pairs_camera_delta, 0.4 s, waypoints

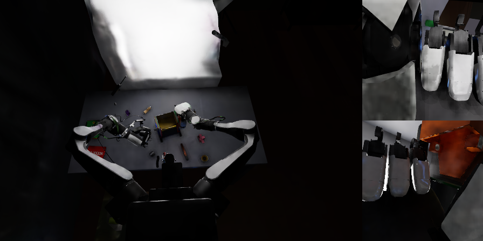R -9 0 1292, -56 54 63, 31 84 -45, 75, tips 35 126 72, 40 23 80, 24 76 9, 40 74 -4, 55 73 -17. L -190 67 1231, 43 -15 89, 54 83 -13, 0, tips 34 -83 67, 32 -56 70, 19 -71 12, 33 -72 -1, 47 -71 -13. Camera 1194, 1 -48 -88

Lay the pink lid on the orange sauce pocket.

R: position x=+26 y=-11 z=-23 rotation rx=+0.7 ry=+1.0 rz=-0.3 grip=+7 thumb thumb_x=+0 thumb_y=+0 thumb_z=+0 index index_x=+0 index_y=+0 index_z=+0 middle middle_x=+0 middle_y=+0 middle_z=+0 | L: position x=+14 y=+25 z=-42 rotation rx=-3.1 ry=-3.6 rz=-10.8 grip=+24 thumb thumb_x=+0 thumb_y=-5 thumb_z=+2 index index_x=+0 index_y=+3 index_z=+2
